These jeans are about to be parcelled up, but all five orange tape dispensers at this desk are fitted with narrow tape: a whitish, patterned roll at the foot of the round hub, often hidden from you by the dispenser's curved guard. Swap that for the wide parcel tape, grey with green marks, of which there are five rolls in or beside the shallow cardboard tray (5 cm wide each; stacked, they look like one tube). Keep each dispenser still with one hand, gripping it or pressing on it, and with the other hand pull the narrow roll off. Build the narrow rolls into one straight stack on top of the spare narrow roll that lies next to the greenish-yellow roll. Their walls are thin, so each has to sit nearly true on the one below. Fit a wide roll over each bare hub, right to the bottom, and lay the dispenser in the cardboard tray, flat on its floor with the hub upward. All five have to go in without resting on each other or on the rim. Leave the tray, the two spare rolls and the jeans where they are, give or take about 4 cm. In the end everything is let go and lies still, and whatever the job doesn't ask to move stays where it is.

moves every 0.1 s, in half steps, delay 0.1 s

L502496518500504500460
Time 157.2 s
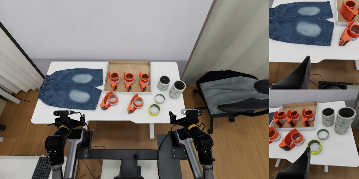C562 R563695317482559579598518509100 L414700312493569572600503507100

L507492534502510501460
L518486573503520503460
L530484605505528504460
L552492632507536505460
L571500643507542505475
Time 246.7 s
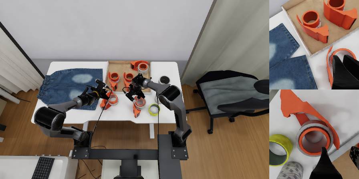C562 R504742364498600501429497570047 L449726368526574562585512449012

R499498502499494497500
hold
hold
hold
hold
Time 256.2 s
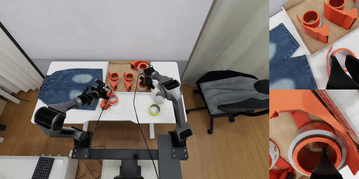C562 R524755390500600500571500430046 L450726368526574562585513449025

L563496602486508508500
R501478498 L588506620484512509500
R500460500 L603514625480516508500
R501432496 L619530618478518507500
R503410497 L626540610476522506500
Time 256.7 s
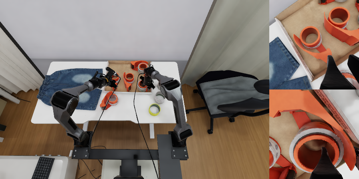C562 R525754390500600500571500430046 L461726388525580555582512445029

R524398492504492501500 L632554589475524506500
R545394487509484503500 L633562572475526506500
R573398469514474503500 L620564546475526504500
R590404452516466502500 L605560528478524503500
R585422448517466500500 L577546511485520501500
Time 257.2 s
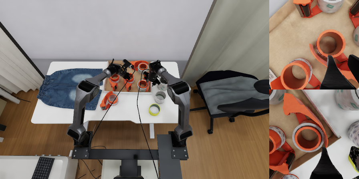C562 R533732387498600504577504436046 L487738409528589535572505431029

R572436454517470500500 L559534502490516498500
R548456468515478501500 L537518497494510498500
R534472478511482500500 L523506496496506499500
R516486491508488501500 L517502495
R507494498504494499500 L514500497
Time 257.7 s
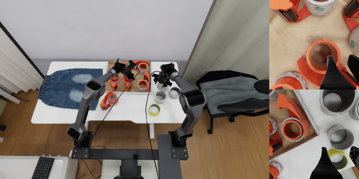C562 R545721378496599512586509450046 L494744411530591528567501426029

R501496503 L514500497
R499498504 L514502497
R499498504 L512502496
R499498504 L508500496
R499498504 L503500499
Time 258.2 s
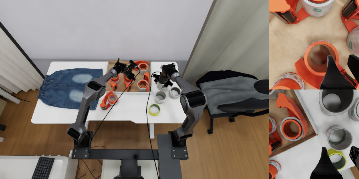C562 R546721378496599513587510451046 L496744410530591527567500425029

R499498504
hold
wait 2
L501516503501500498500
L505530504503500497500
L502546505
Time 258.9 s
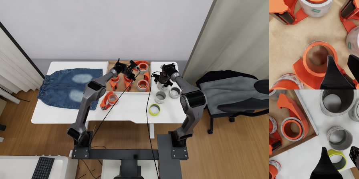C562 R546721378496599513587510451046 L496744410531591527566500425029

L501560504
L499558502
L497550501
L497528503
L497514503
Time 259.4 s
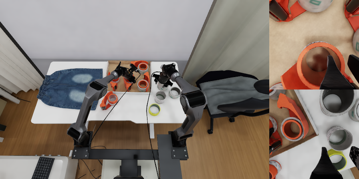C562 R546721378496599513587510452046 L497754410532591527566500425029

L495506502
L495504502
L495504502
L495504502
L495502502500498500471
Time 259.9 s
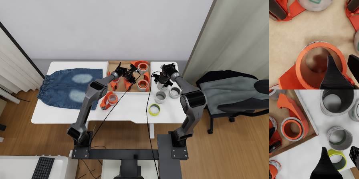C562 R546721378496599513587510452046 L497755410532591528566500425029

L497500503500498500471
L497500503500498500485
L497500501500500500489
L497500501500500500489
L497500501500500500489
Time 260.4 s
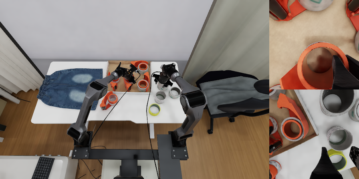C562 R546721378496599513587510452046 L497755410532590528566500425012

L498482499
L498464499
L501436498503500499490
L503408497505502498490
L508392467507514498490
L510390433507524498490
L514410386506542502490
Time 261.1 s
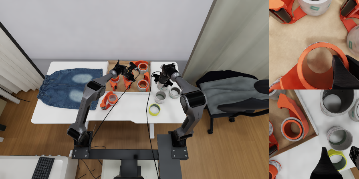C562 R546721378496599513587510452046 L496745408533590528565500424012

L521430354503554503490
L532448337504564501490
L538458337506570500490
L551474342510580495490
L563488346514586492490
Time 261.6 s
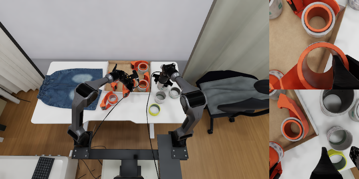C562 R546721378496599513587510452046 L499735378539591513531500405012

L571516364512582491490
L576538379509578493490
L559554413503556497490
L539568435497540501490
L516560461494520504490
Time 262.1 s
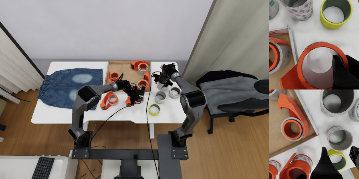C562 R546721378496599513587510452046 L510741353544590494480503402011

L505544474494510504490
L504520484497506501490
L506504489
L507498492
L509496493
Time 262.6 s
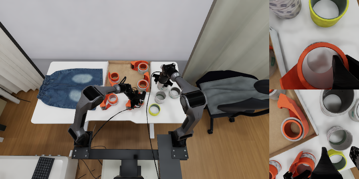C562 R546721378496599513587510452046 L510749350541590489475500403011

L507496492
L507496492
L507496494
L506498496
L503498497
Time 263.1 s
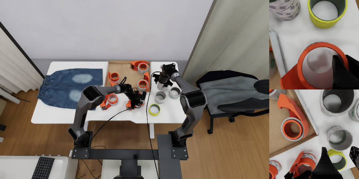C562 R546720378496599513587510452046 L510749349542590489474500403011

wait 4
L503510503
L503522503
L503536503
L504542506
L502540505
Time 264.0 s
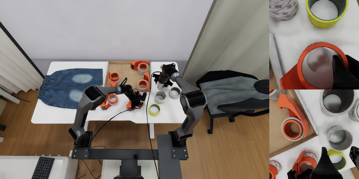C562 R546720378496599513587510452046 L511752349542590488473500404011

L501534504
L499520504
L497510503
L497506503
L495506502
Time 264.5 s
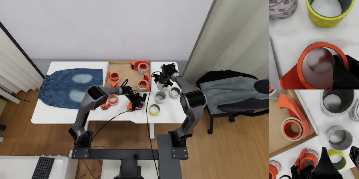C562 R546720378496599513587510452046 L512756349542590488473500404011

L495506502
L495506502
L496506501499498502519
L496506501499498502519
L496506501499498502514
L496504499
L497504497
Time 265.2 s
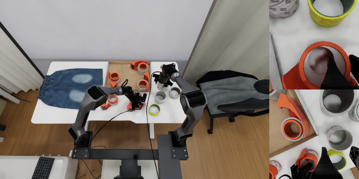C562 R546720378496599513587510452046 L512756349542590489474501404029

L497502497
hold
L498498499
L500496500
L500478500
L498462499
